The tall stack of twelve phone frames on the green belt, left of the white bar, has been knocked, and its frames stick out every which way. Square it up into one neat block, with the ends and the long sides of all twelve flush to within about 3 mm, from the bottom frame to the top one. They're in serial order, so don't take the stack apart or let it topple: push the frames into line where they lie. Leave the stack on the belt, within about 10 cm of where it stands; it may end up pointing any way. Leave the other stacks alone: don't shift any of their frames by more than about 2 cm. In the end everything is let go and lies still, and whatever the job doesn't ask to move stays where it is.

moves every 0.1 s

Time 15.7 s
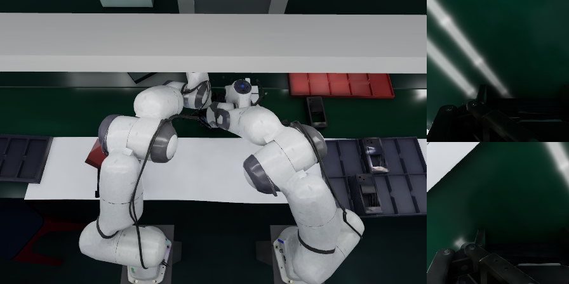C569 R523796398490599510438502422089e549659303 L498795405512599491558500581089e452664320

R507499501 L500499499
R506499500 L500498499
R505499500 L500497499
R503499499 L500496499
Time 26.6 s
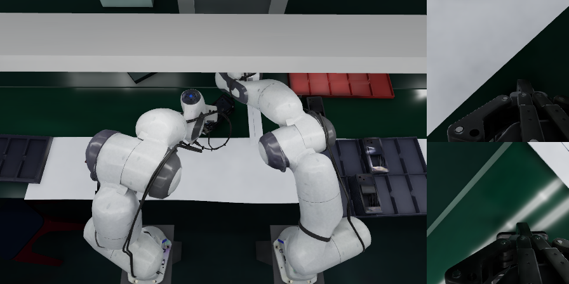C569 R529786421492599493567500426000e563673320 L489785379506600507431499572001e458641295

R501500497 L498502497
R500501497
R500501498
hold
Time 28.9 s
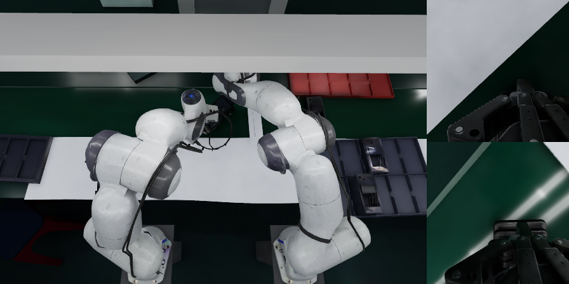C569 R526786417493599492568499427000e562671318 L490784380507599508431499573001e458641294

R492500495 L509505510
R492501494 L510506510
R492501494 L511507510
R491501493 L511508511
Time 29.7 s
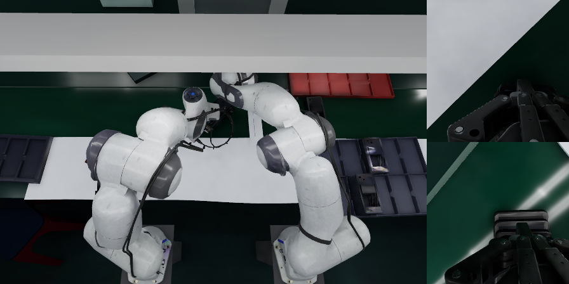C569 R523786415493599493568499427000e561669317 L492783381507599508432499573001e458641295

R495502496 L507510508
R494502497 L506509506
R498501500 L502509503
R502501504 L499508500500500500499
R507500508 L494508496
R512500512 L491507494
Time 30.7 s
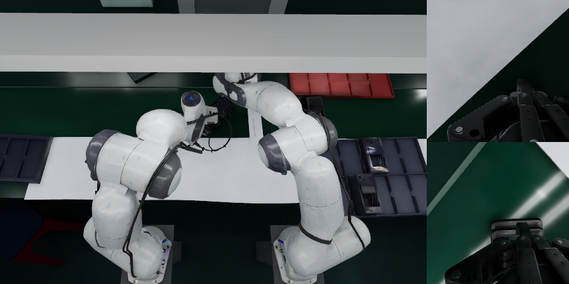C569 R527785416493600493566499425000e562669317 L490786379506599508431498573001e458641295

R506505513 L494500498
R503509511500497501500 L497502501
R501512510500497501500 L500505503
R500514510500497501500 L501507504
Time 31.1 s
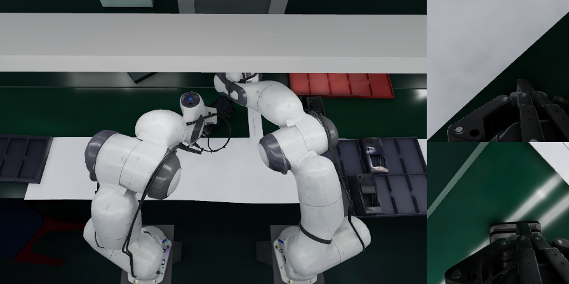C569 R528785417493600493566499425000e562669317 L489786378506599508431498573001e458641294

R500512511500497501500 L501507504499501500500
R499510512500498501500 L501508504
R499507512 L501508504
R499506512 L501508504
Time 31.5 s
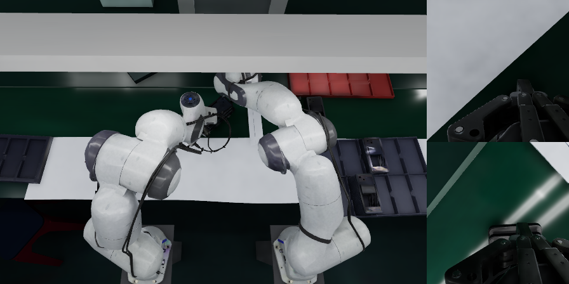C569 R528787417494599492566498425000e562670318 L489786378506599508431498573001e458641294

R499505511 L501508504
R500505511 L501508504
R500505510 L501507504
R500503509 L502506505
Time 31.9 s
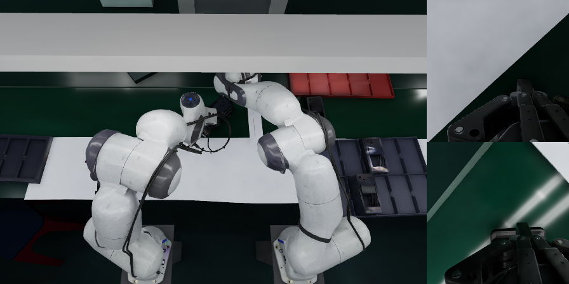C569 R529788418494600492566498425000e562672319 L489787378506600508432498573001e458641295

R499500507 L502504505
R498497503 L502502504
R497496500 L502500502
R497496498
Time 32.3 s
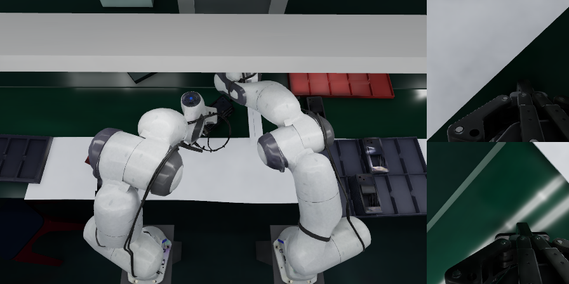C569 R528789420493599493567499426000e562674320 L489788379506600508432498573001e459643296

R498498497 L501498498
R500499497 L500498497
R501499497 L500499497
R501499497 L500498498
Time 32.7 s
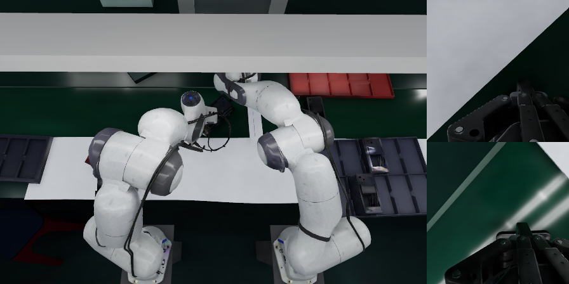C569 R528788420493599493567499426000e562674320 L489788379506600507432499573001e459643297

R501499497 L500498498
R501499497 L499498499
R501499497 L499498499
R501499497 L499498499
R501498498 L500498499
R500498498 L500498499
R500498499 L500498499
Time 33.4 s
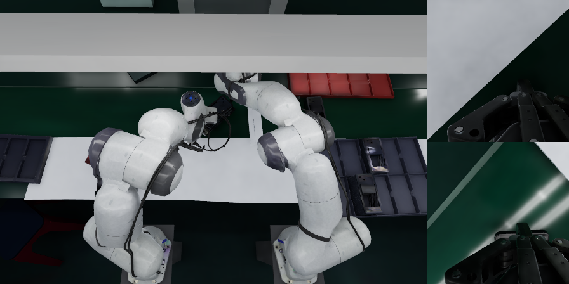C569 R528788420493599492567499426000e562674320 L489788379506600507432499573001e459643297

L500498499
L500498499
L500498499
L500498499
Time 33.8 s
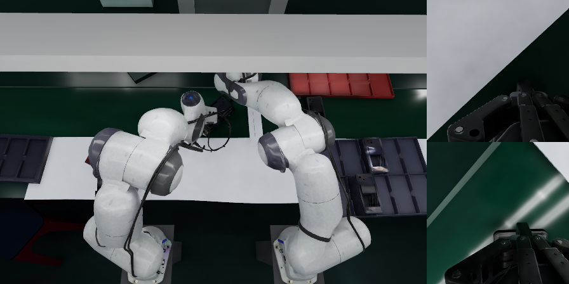C569 R528788419493599492567499426000e563673320 L489788379506600507432499573001e458643296

L500498499
hold
hold
hold
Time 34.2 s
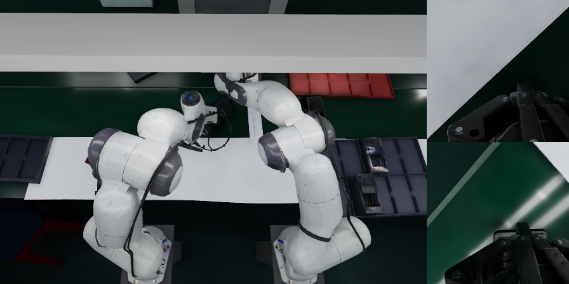C569 R528788419493599492567499426000e563673320 L489788379507600507432499573001e458642296

hold
L499501498
R496501499 L501501500
R493501497 L503500501
R491502495 L504499503
R490501493501499500500 L506499504
R490501492 L507499506
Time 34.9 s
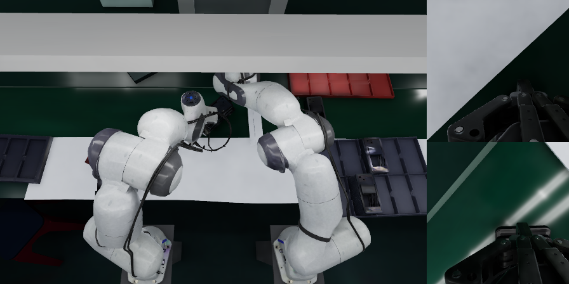C569 R526789418492599492568500427000e562673319 L490788379507600507432499573001e458642296

R491500491 L508499507
R492498491 L508499508
R493497491 L508500509
R493497491 L509501509
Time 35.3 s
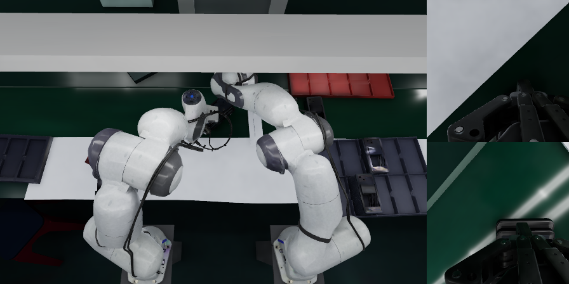C569 R524789416492599493569500428000e561672318 L491787380507599507432500574001e458642296

R492497491 L509502510
R493498491 L509503510
R493498492 L509504510
R495499493 L508505509
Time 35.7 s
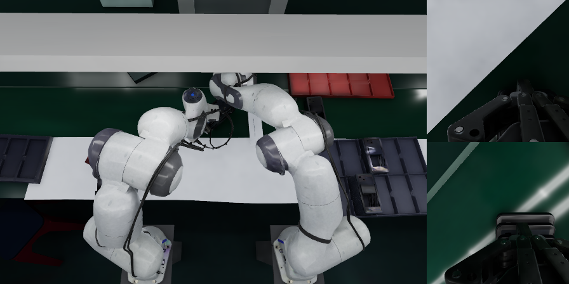C569 R523789415492599493569500428000e561671318 L492786381507600507432500574001e458642296

R495499494 L508506508
R496499494 L506506507
R496499494 L504506506
R499499498 L500505503
R503498501 L497505500501499500500
R509498507 L493505497
R514498511 L491504494
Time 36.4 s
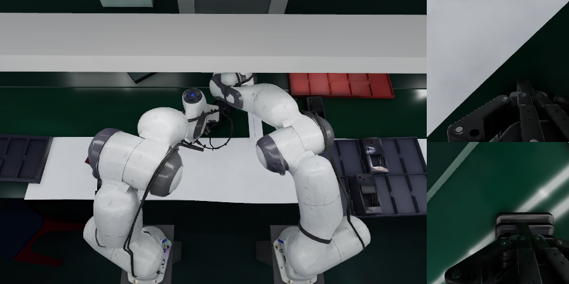C569 R523789415492599493569500428000e561671318 L491787380507600506432500574001e458642296

R515497513 L491503495
R516497515 L491500496
R514498514 L492498497
R512500514498500500500 L493498498
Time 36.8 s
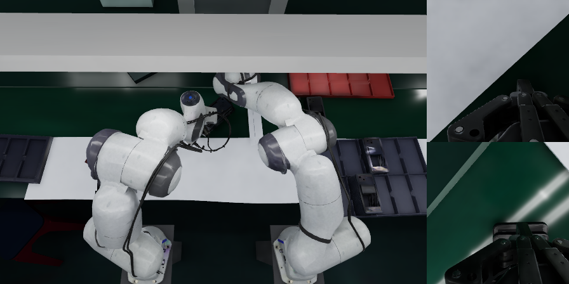C569 R527787417492599494568501426000e562671318 L489787377507600506432500573001e458642295

R509502512 L495498500
R505505510 L498501502
R502509509 L500504504
R501512507 L502507506
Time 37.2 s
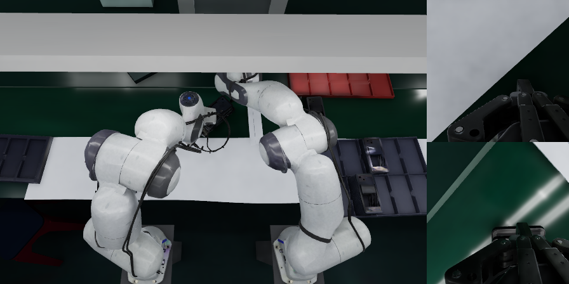C569 R528787418492599493567500426000e563671319 L488787377507600506432500573001e457641295

R500513507 L503509507
R500510507 L503509507
R499508508500500501500 L503509507
R499505509 L502509507
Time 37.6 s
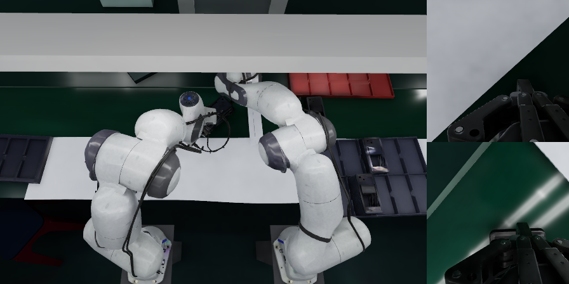C569 R528789418492599492567499426000e563672319 L489787377507600506432500573001e457641295

R499504509 L502509507
R499504509 L501509506
R500504509 L501508505
R500504509 L501505504
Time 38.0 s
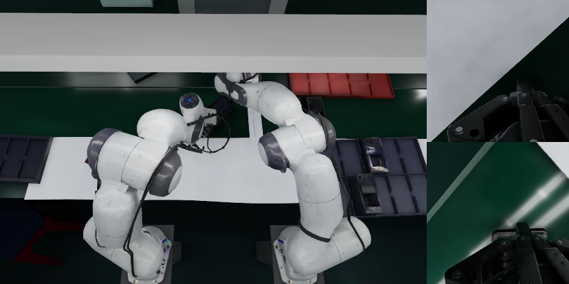C569 R528789419492599492567500426000e563673320 L489789378507599507432499573001e458642296

R501504507 L502502504
R501503504 L502499504
L501498503
L500498501
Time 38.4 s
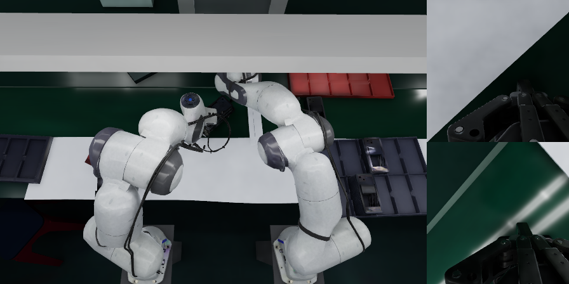C569 R528791421491599493567501426000e563675321 L489789379507599508432499573001e459643297

R500498498
R500497497 L499500498
R500498498 L499500498
R501498498 L500500498
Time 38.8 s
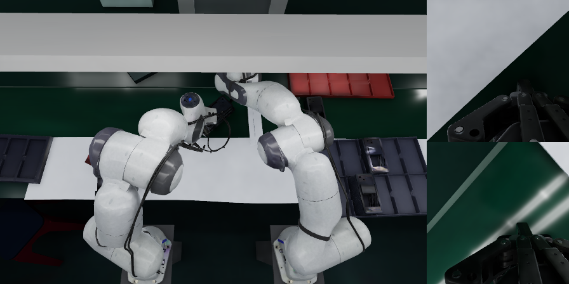C569 R528791420491599492567500426000e563675321 L489789379507599508432499573001e458643297

R501498498 L500500498
R501498498
R501498498
R501498498
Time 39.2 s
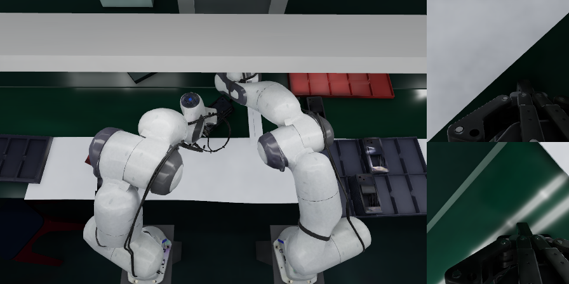C569 R528790420491599492567500426000e563675321 L489789379507599508432499573001e458643297

R501498498
R501498498
R501499498
R500499498
R500500498
R500500498
R500501498
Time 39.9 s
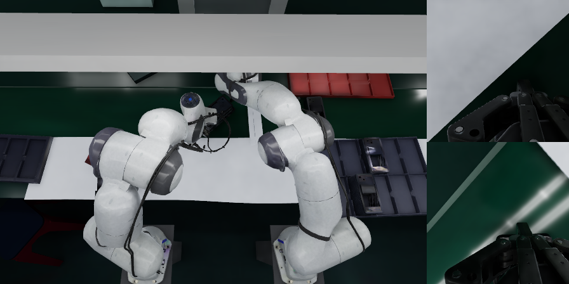C569 R528790420491599492567500426000e563675321 L489789379507599507432499573001e458643297

hold
hold
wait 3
R498500499 L501499501
R497500497 L502499502
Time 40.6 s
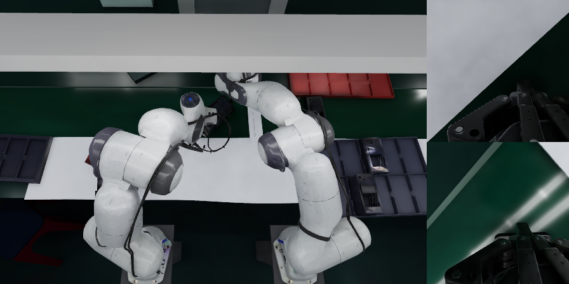C569 R528790420491599492567500426000e563675320 L489789379507599507432499573001e458643297

R495500496 L504499503
R494500495501499499500 L505500504
R493500495 L505500505
R494500495 L505501505
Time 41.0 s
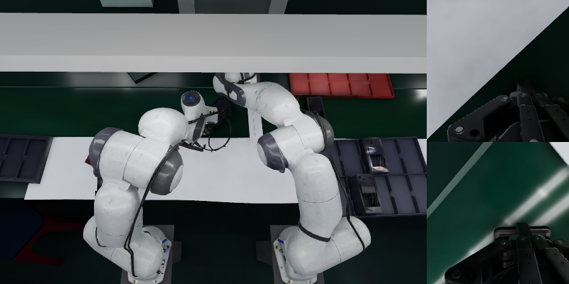C569 R526790418492599491568499427000e562674320 L490788380508599507432500573001e459643297

R495500495 L505503505
R495500496 L505504505
R496500496 L506505505
R495501496 L506505506
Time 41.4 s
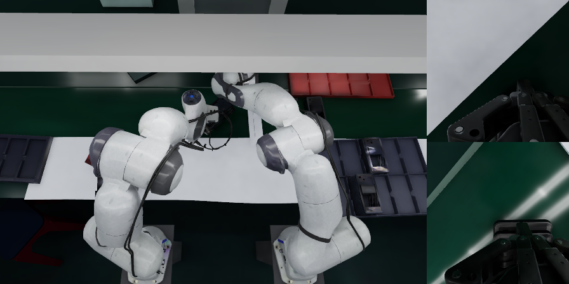C569 R525790416492599491569499428000e561672319 L491788381508599507432500574001e459643297

R494501495 L507505507
R493501494 L507506508
R493501495 L507506507
R493502494 L507506508
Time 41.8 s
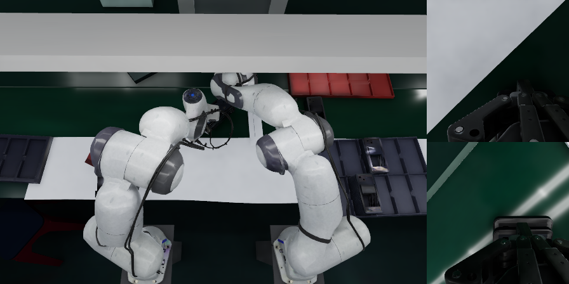C569 R524790415492599492569500428000e561671318 L492788381508599506433501574001e459644298

R493502494 L507506508
R492502494 L507506508
R492502494 L505506506
R492502495 L503506505
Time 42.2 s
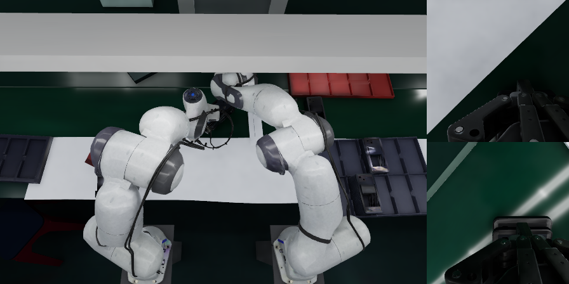C569 R524790415492599493569500428000e561671318 L492788381508600506433501574001e459644298

R496501498 L500505502
R500500501 L496505499502499500500
R505500506 L493504496
R509500510 L490504494
R512500512 L489504492
R513500514 L489502492
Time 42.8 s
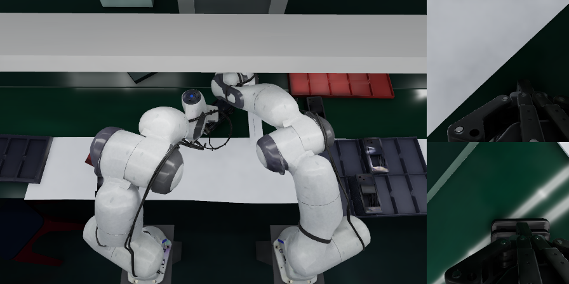C569 R525789415492599493569500427000e561671318 L490789380508600506432501573001e459644298

R512500516 L491500492
R511501516 L492498492
R509502515 L493497493
R506505513 L496497495
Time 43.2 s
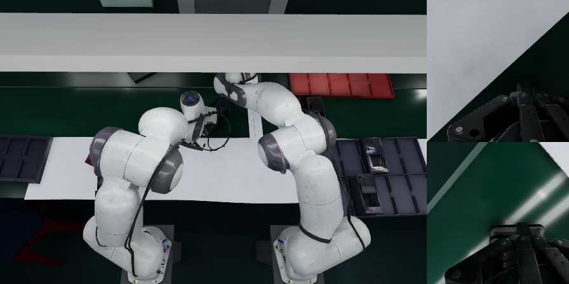C569 R528788417492599493568500426000e562671318 L489790379507600506432501573001e458644298

R503507512 L498497497
R502508511 L500498499
R501509510 L501499500
R501508510
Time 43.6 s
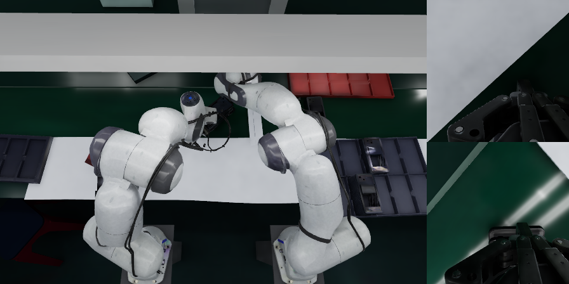C569 R528789417492599492568500426000e562671318 L489790379507600506432501573001e458644298

R501507511500501500500 L500499500502499500500
R501506511
R501506511
R501505511
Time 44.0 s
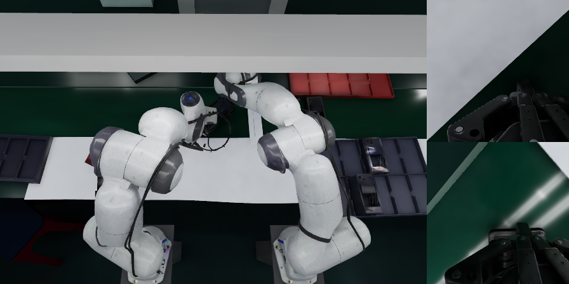C569 R528790417493599492568499426000e562672319 L489790379508599507432500573001e459644298

R500502510 L499499498
R500499508 L499500497
R499497505 L500499497
R498496501 L500499498
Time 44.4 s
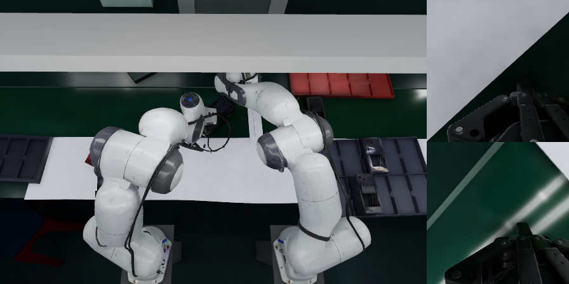C569 R529791420492599492567500426000e562675320 L489790379508599508432500573001e459644298

R498497499 L500498499
R499498498 L499498500
R500499497 L499498500
R501499497 L499498500
